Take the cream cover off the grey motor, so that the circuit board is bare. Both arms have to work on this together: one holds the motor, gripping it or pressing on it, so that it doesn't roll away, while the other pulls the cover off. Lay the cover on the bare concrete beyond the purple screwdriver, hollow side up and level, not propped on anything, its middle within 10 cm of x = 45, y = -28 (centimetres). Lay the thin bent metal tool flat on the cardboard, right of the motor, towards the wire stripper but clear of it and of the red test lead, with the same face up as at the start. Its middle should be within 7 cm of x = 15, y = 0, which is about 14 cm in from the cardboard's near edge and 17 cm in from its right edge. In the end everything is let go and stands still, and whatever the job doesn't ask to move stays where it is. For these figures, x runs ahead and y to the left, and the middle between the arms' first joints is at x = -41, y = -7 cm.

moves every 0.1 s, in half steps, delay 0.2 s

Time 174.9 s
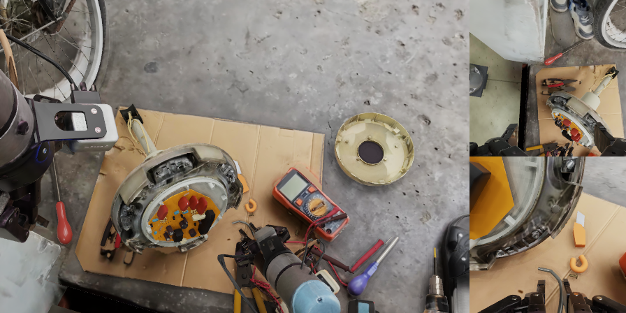C567 R506750308463571560585500552022 L444627293493600505523497597088

R494506502
R494506502
R494508502
R495508504
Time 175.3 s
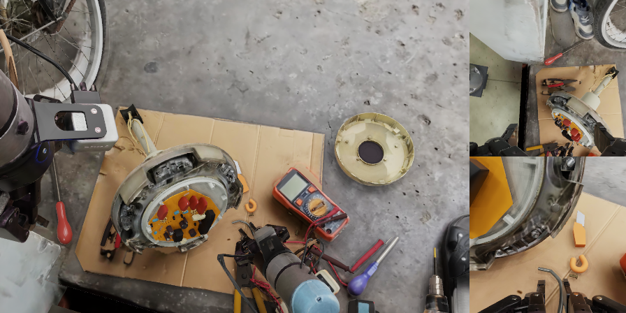C567 R506750309463571560585500552022 L444627293493600505523497597088

R497508503
R498506501
R498506501
R498506501
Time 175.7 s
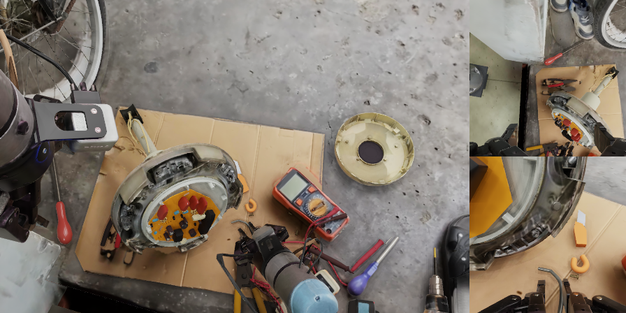C567 R506751309463571560585500552022 L444627293493600505523497597088

R498506501
R498506501
R497506499
R497506499
